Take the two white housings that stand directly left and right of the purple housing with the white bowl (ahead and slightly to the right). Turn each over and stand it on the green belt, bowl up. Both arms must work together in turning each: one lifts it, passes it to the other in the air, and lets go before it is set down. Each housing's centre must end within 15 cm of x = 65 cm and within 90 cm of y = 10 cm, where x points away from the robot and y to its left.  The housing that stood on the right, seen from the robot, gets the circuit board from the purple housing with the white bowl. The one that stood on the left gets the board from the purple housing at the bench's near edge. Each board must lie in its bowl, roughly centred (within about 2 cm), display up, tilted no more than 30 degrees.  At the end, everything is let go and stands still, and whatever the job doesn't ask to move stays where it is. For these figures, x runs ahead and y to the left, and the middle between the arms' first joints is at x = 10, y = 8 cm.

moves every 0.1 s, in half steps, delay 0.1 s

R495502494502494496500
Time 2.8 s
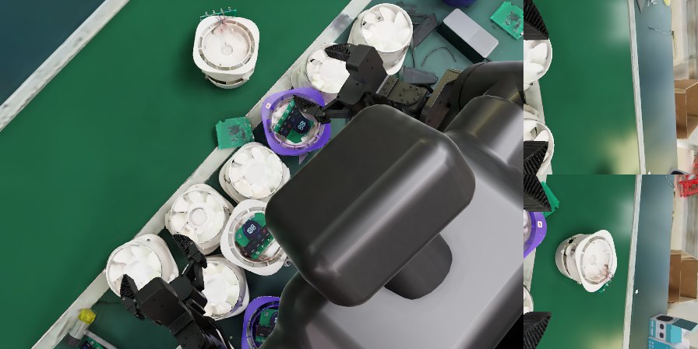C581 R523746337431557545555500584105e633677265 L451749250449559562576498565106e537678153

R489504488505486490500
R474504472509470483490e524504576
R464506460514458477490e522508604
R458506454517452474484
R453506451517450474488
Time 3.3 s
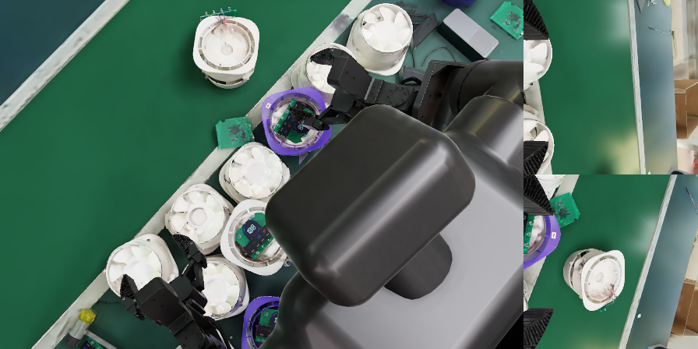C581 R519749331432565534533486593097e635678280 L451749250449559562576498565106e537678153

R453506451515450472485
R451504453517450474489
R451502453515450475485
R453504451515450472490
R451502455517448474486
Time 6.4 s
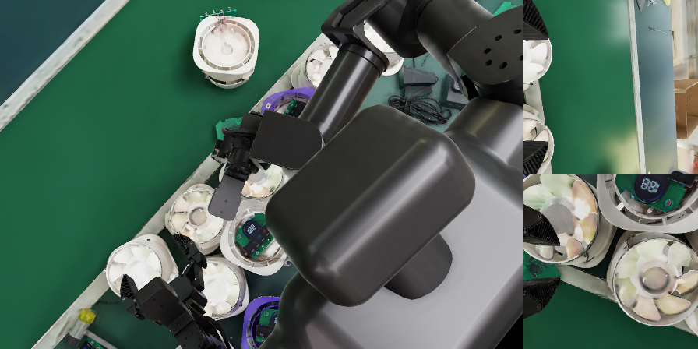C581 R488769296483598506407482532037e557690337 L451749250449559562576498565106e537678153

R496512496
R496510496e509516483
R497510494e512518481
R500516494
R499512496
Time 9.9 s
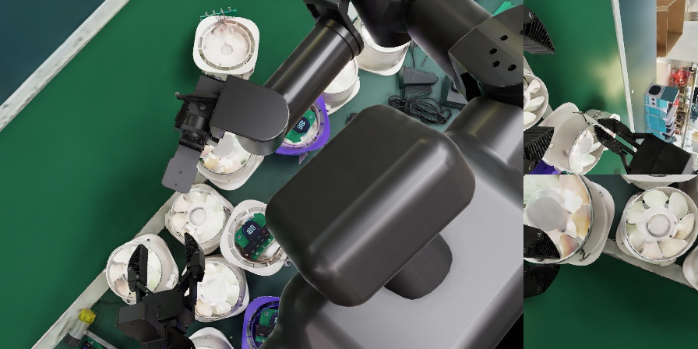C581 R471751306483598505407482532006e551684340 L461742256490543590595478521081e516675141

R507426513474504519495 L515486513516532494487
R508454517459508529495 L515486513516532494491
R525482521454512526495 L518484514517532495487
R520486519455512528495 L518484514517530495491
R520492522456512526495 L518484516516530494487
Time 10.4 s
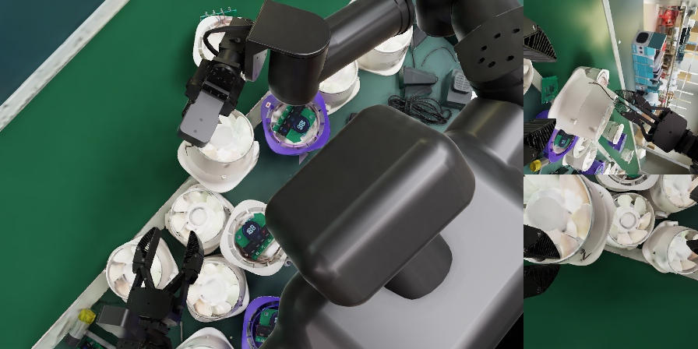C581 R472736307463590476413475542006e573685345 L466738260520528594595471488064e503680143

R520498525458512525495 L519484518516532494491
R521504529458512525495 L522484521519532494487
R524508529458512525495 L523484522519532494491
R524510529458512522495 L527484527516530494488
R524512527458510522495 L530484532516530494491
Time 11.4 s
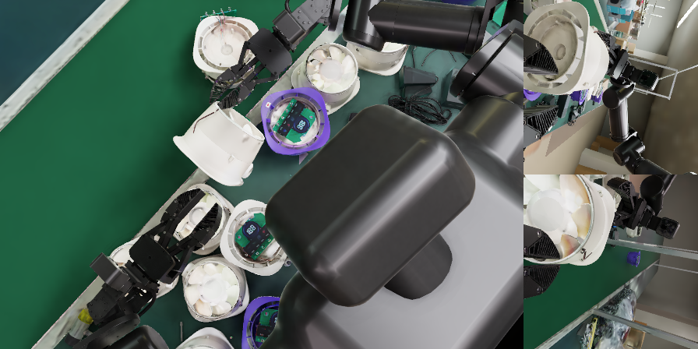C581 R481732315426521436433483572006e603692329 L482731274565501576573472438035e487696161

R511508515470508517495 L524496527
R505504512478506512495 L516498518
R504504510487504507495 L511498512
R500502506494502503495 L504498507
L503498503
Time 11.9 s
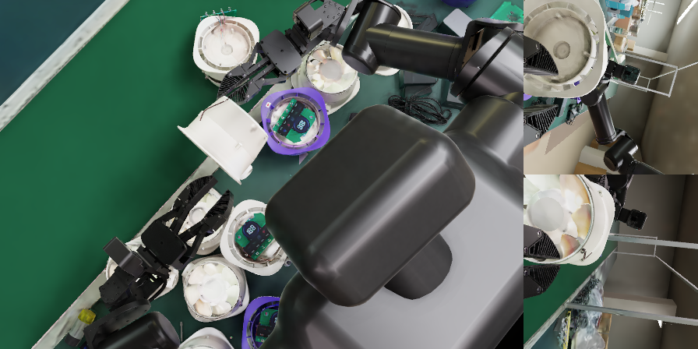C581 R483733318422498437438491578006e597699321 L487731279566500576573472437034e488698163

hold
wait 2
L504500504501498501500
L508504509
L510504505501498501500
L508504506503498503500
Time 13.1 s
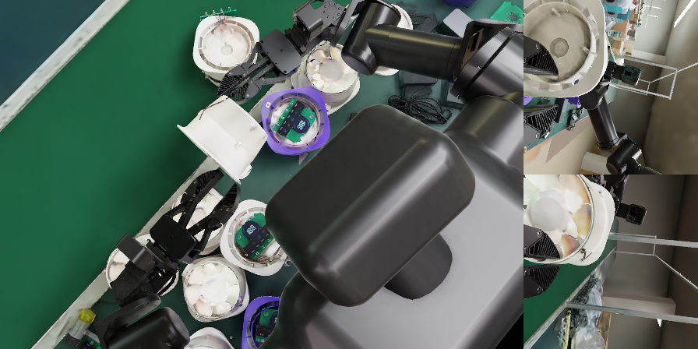C581 R483733318422498437438491578006e597699321 L490732282563501577575476438034e490699165

L507502507
L507500510
L507500507
L507500507
L507500510
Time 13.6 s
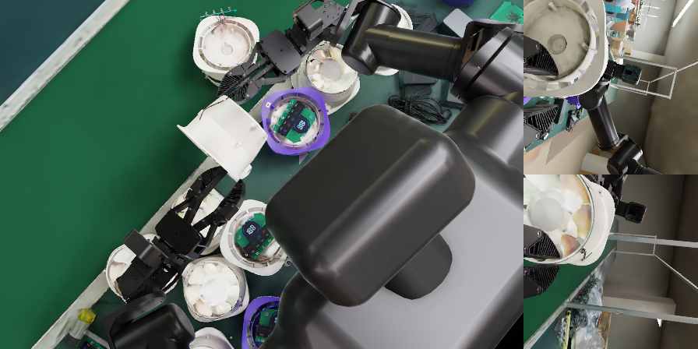C581 R483733318422498437438491578006e597699321 L492733284563501577575477439034e491700166

L508498512
L500500500
R502498496 L500500500
R502498496
hold
L500500500500500500466
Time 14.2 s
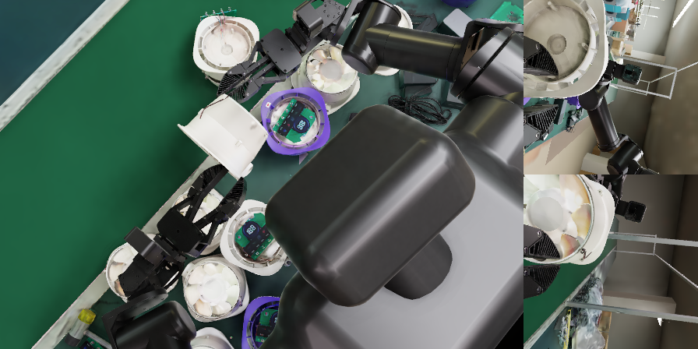C581 R483733319422498438438491578006e597699321 L492733285563501577575477439034e492700166

L499500499500500500466
L500500497500500500476
L500500497500500500479
L500500497500500500479
L499500499500500500479
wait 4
R499500499500500500531
R499500499500500500531
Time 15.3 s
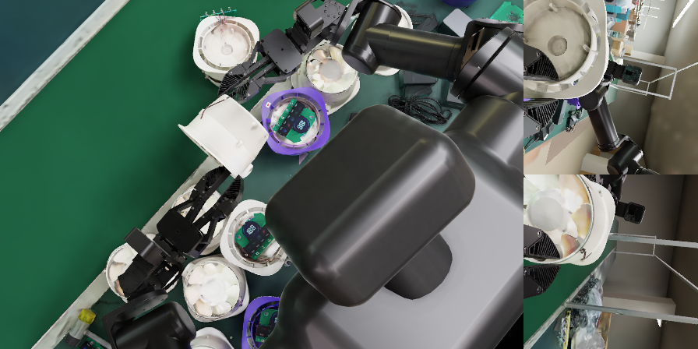C581 R483733318422498437438491578008e597699321 L492733284563501577575477439021e492700166

R497502500500500500525
R499502501500502500510
hold
hold
hold
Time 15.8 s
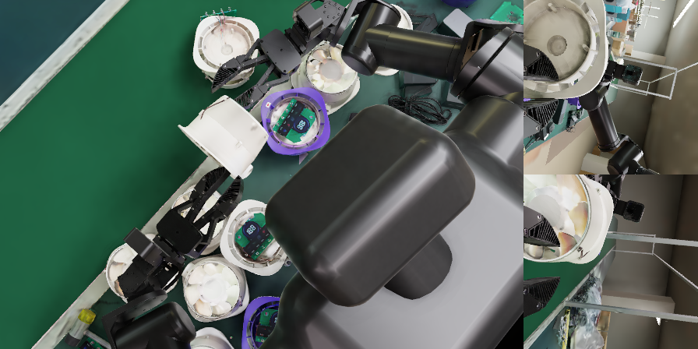C581 R483733318422497438438491578035e597699321 L492733284563501577575477439021e491700166

hold
R511502506
R518502514
R537506534504500496500 L490500498495502507490
R556510552507502493500 L479504495491506514490
R560518556519504482500 L455506490485512528490
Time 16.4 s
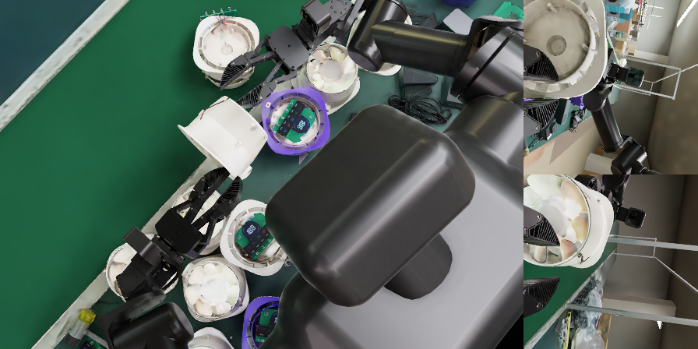C581 R488733321423499437437490577035e600697323 L491734284564505577575477438021e489699166

R555528548531502472500 L440510487479516539490
R548522540535500470500 L428508487478516544490
R544522536535500470500 L430508486478518544490
R543522532535500470500 L430508483475518544490
R543522532535500470500 L430508486475518544490
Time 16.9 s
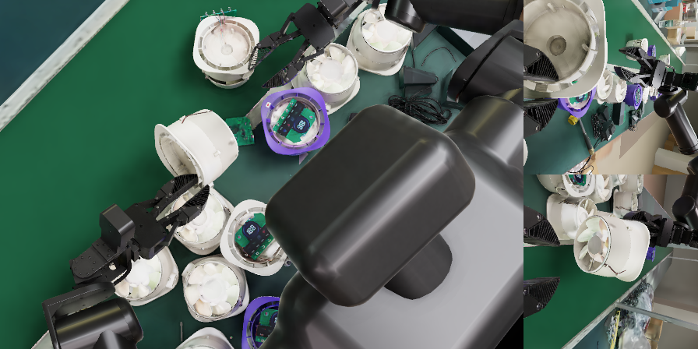C581 R501741332426535443435485575035e614682333 L475738280566542562572490431021e472693165

R541522530534498469500 L431508484475518544490
R543522532534498469500 L431508484474518543490
R540520531535500470500 L431508487474518543490
R541520530535500470500 L430508488475518544490
R541520527534498472500e505442523 L430508486477518543490
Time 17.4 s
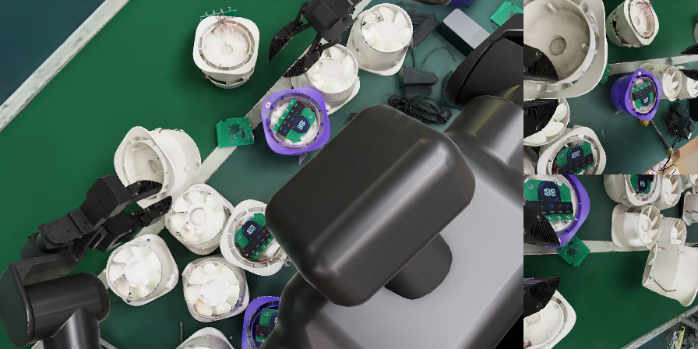C581 R512748340441570460430481569035e621663342 L457741275549578538562499421021e455685170

R541520530535498470500e501456518 L430508486476518541490
R540520529535500470500 L430510486474516543490
R537516529534500472500 L427514486475516544490
R534518526531500472500 L430534486474518543490
R533520527534500472500 L433554486474518543490
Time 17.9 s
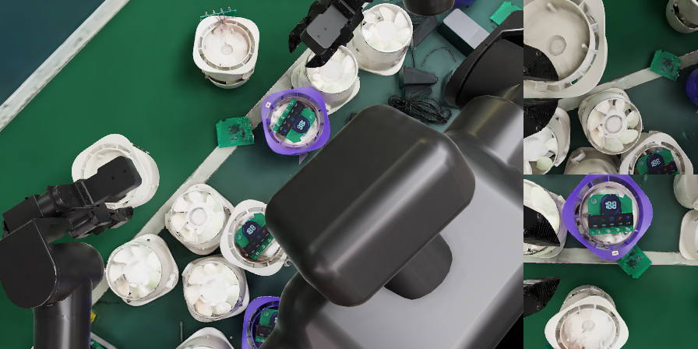C581 R524754349465593487425481563035e621655346 L437745270517598511548502412021e446681179

R526528522529500476500 L458580490482512528490
R521536516525500477500 L480600493490504512490e503514524
R511544515516500485500 L492596494496500504490e508514517
R501548507507500493500 L495582494
R502534511504500496500 L497556497
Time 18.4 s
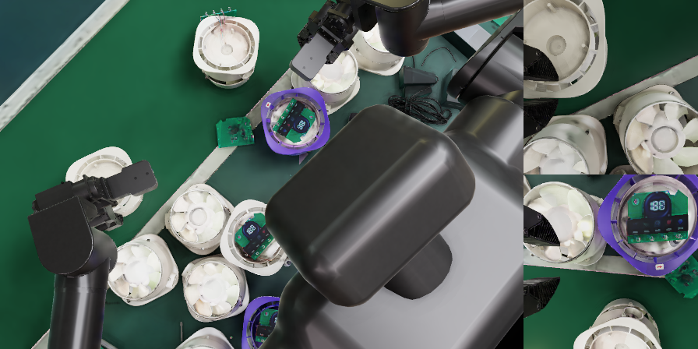C581 R530763355484598509420482558035e617667343 L429766269500600501541501409021e446683186

R498522504 L500536494
R498510507 L497516500
R500504506 L499506499
R501500507
R500500506
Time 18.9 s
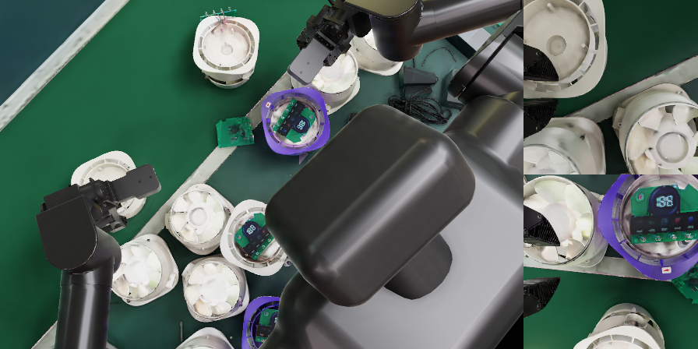C581 R530767355486599509420483558035e615671342 L429772268500600500541500409021e447685188

R501500504
R501500504
hold
L499506501
L499510501
L499514499
L500516497
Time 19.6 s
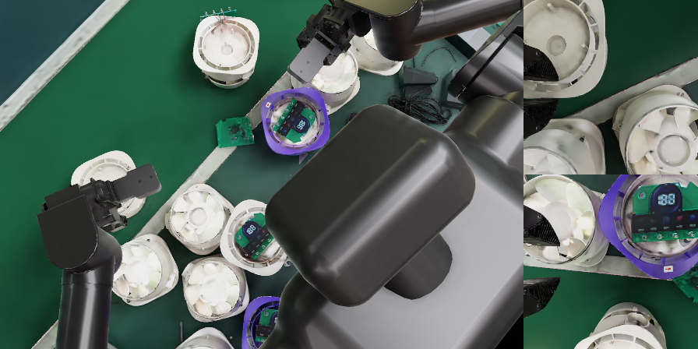C581 R530767355485598509420483558035e615670342 L429774269500600500542500409021e447686188

L501516499
L500500500
L500500500
hold
hold
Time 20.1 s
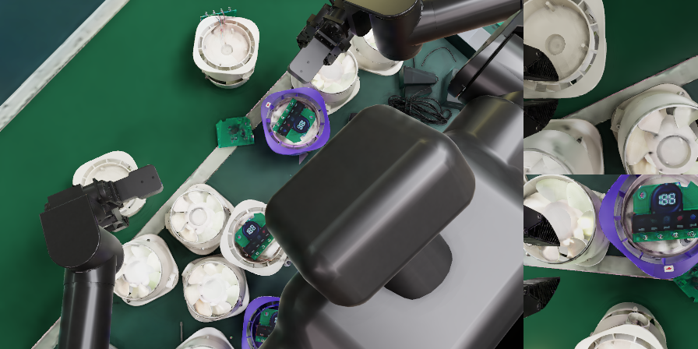C581 R530767356486598510420483558035e615670342 L430775269500600500541500409021e448686189

L499500499500500500516
L499500499500500500516
L499500499500500500513
L499500499500500500505
hold
hold
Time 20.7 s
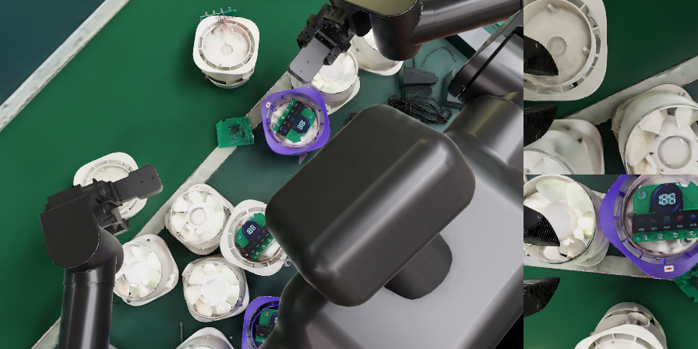C581 R530767356485598510420483558035e615670342 L429775269500600500541500409035e448686188

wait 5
R499506501
R500512503
R500514500
R499514499
R497514500
R499514499500502500500
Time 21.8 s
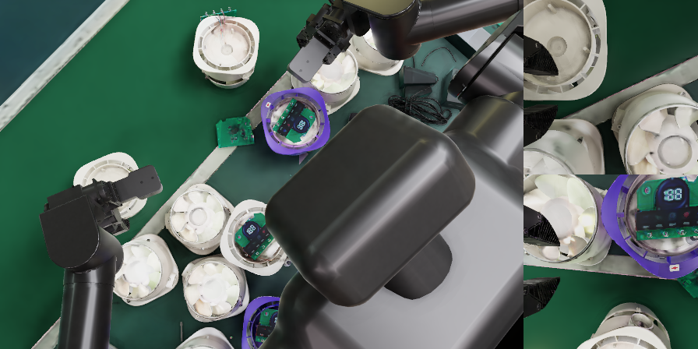C581 R530770357486598510420483558035e615672342 L429775269500600500541500409035e448686188

R499514499
R497516497
R499514499
R497516497
R497516497
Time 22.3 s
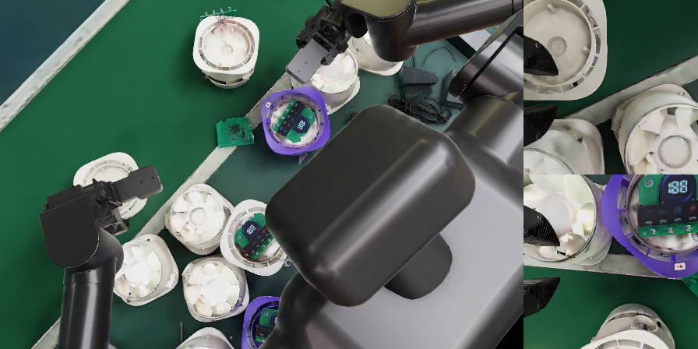C581 R530773358486598510421482558035e614674341 L429775269500600500541500409035e448686188

R497514497
R497512497
R496512496
R496514496
R497514497
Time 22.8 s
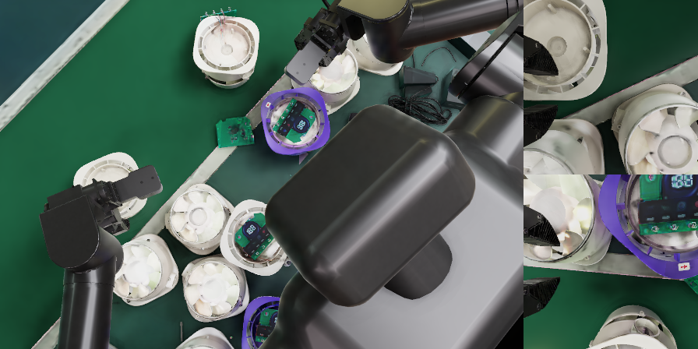C581 R529776358486598510421482558036e613675340 L429775269500600500541500409035e448686188

R499508496500500500465
R500500500500500500464
R500500500500500500474
R499500501500500500493
R500500500500500500495
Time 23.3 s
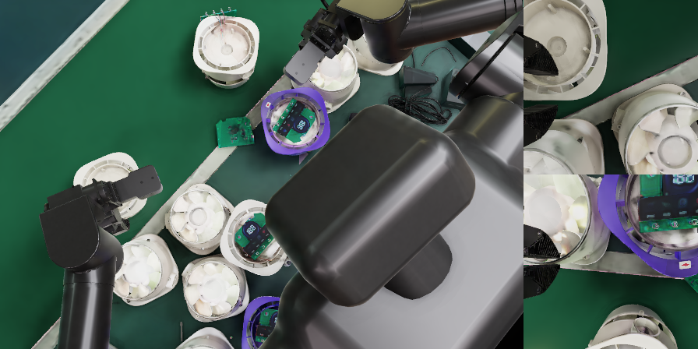C581 R529776358485598510421482558006e612676340 L429775269500600500541500409035e448686188

R499500499500500500495
R499500499500500500495
R502488496 L500490500
R503476492 L500482500
R505466490 L500458500
R503464489 L499438501
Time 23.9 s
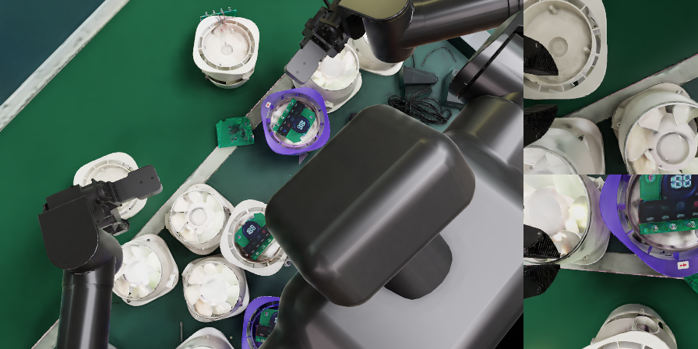C581 R529774358486598511421482559006e614674341 L430772268500600500541500409035e447685187

R515466484 L510422507506496492500
R524468478 L524418508512492481500
R544474471 L532436506517488474500
R554480464 L541456503520486468500
R563480462 L547472503520486465500
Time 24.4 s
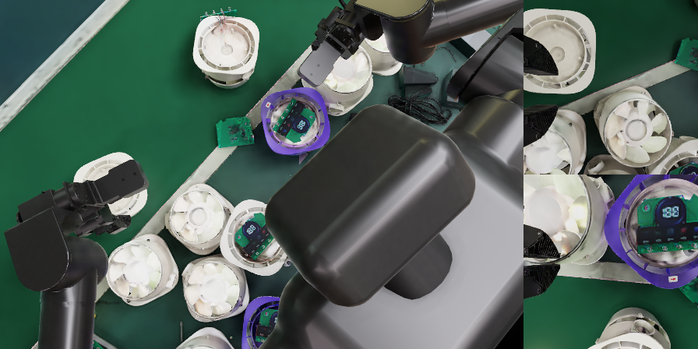C581 R536766354485598511421481559006e618664343 L436755270516598510547501412035e446681181

R561474460 L544476503518486467500
R539440475 L544478503518486467500
R519410485 L544478503521486467500
R490392498500496506495 L544480500518486467500
R482390498495496507495 L544482498517486465500
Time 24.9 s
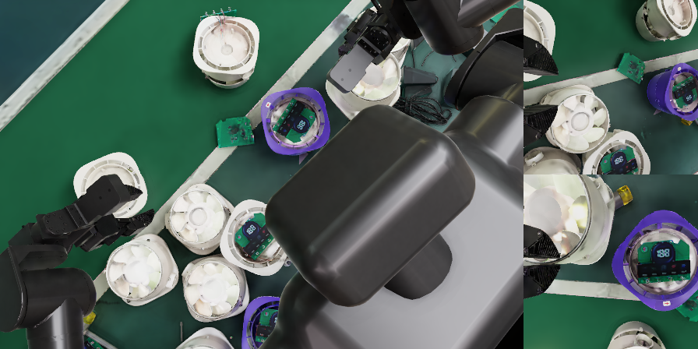C581 R546752346485599509422483560006e619638351 L449748271544584531558500418035e450680171

R456422497482496519495 L545480502520486465500
R435456486469498531495 L544482500518486467500
R440482490465504532495 L544482500518486467500
R440494490465504532495 L544482500518486467500
R440500485462502532495 L547482501519486464500
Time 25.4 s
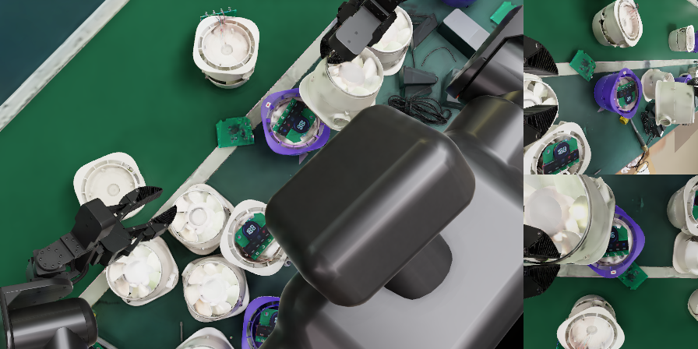C581 R532738341463592484425481563006e615617351 L461742273562560551567495426035e456681164

R437500479460502531495 L548482502519486464500
R437500479460502531495 L548482502519486464500
R435498476460502534495 L548482502519488464500
R434498479460504534495 L549482506519486464500e558536495
R433498477460504534495 L555482512519486464500e564538499
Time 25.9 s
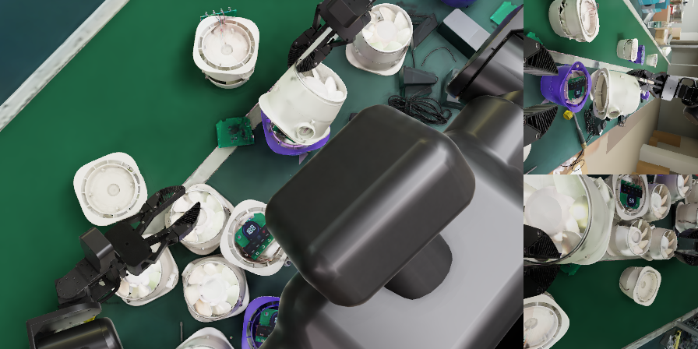C581 R516736335439565455430483570006e618641350 L474736274569527568572485432035e467687161

R432496479459502535495 L561484520517488468500
R430494480459502535495 L564486528515490472500
R427494483460504534495 L559490538509494481500
R429494479460504534495 L553496541506496489500
R439496480466504528495 L541496539
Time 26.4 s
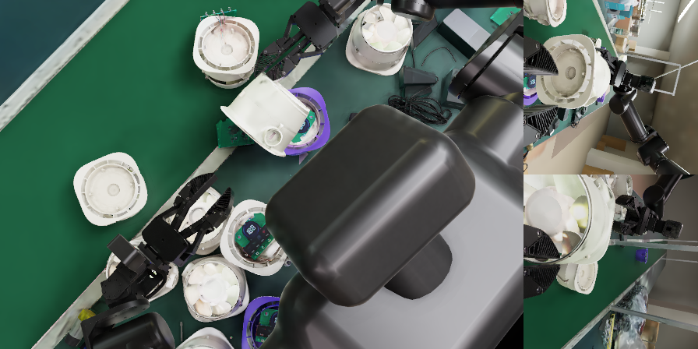C581 R499735328425524438435490575006e612675341 L488732281565502576574477437035e479695163

R448498485471502524495 L535496536
R464496493481502518495e449558462 L522496526
R473500495488502511495 L515496516
R489496502494502505495 L507500507
R494496503 L506500503
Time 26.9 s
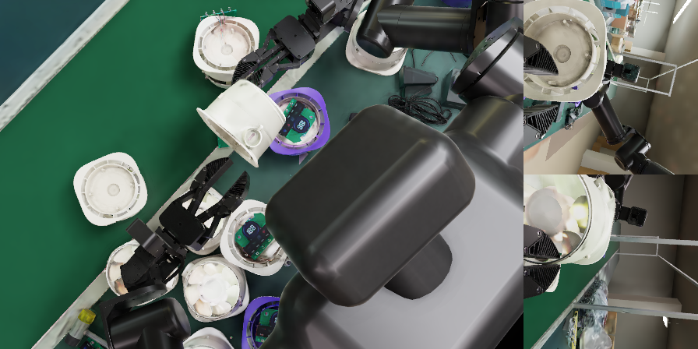C581 R490734325423500437437495577006e599692331 L494732287565500576574477437035e482698166

R499496501
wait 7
L504500504
L510502507503502503500
L510502507
L508500506504500504500
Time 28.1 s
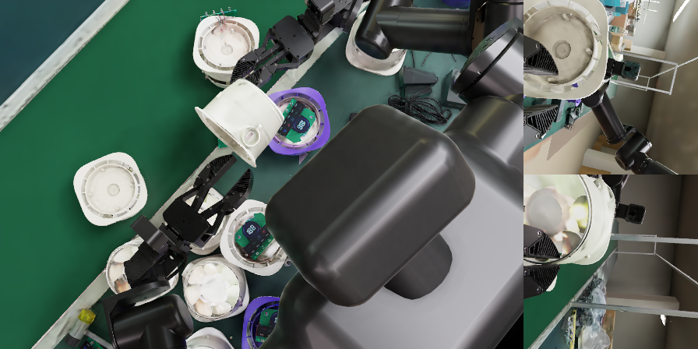C581 R489734325422499437437495578006e599693331 L496732289565500576574478436035e483699167

L510502507504500504500
L511502506
L510502507501500501500
L508500509
L508498509
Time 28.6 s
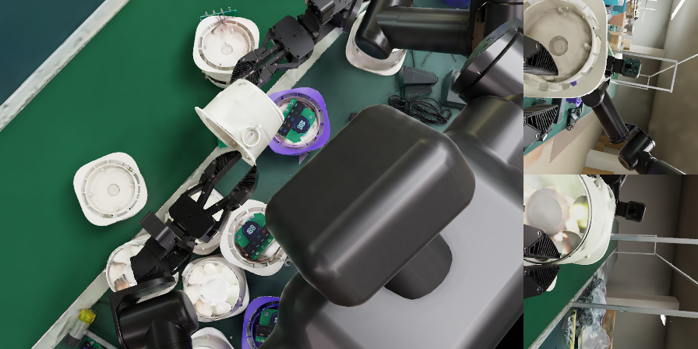C581 R489734325422499437437495578006e599693331 L498733291566500576574481436035e484700168

L508500509
L509500510
L505500506
L505500506
L500500500
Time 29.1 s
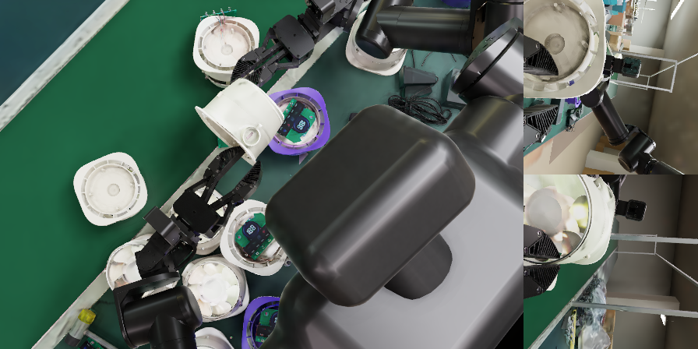C581 R489734325422499437437495578006e599693331 L500732293565500576574481436035e485700170

L500500500
R499502496
hold
L499500499500500500465
L497500497500500500465
L500500497500500500475
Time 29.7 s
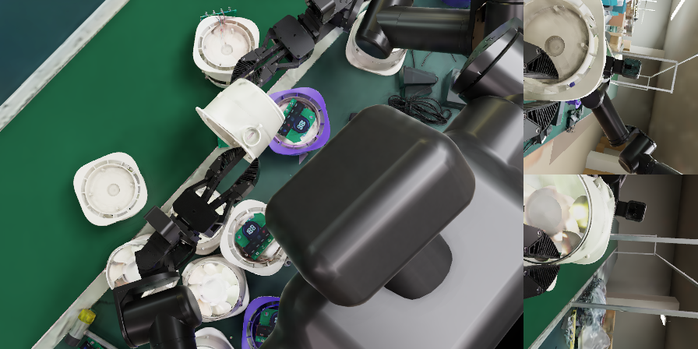C581 R489734325422499437438495578006e599693331 L499733293565501576575481436023e485701170

L501500499500500500480
L501498499500500500480
L501498499500500500480
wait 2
R499500499500500500531
R499500499500500500531
